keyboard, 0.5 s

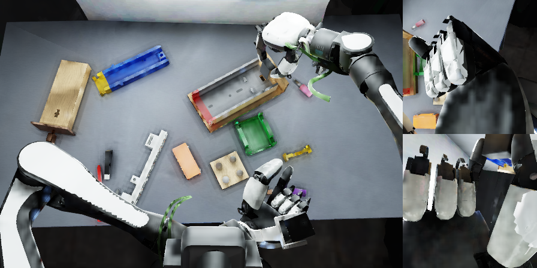R 157 770 419, -54 77 -33, 50 -2 -87, 33, tips 39 100 69, 40 43 77, 25 72 4, 39 72 -9, 54 69 -26. L 147 648 128, 3 12 99, 59 80 -12, 31, tips 30 -98 70, 31 -44 70, 17 -69 6, 32 -69 -7, 46 -70 -20. Camera 867, -2 96 29, 100 2 0

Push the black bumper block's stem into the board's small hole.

R> d1 f4 w2 x33 L> z7
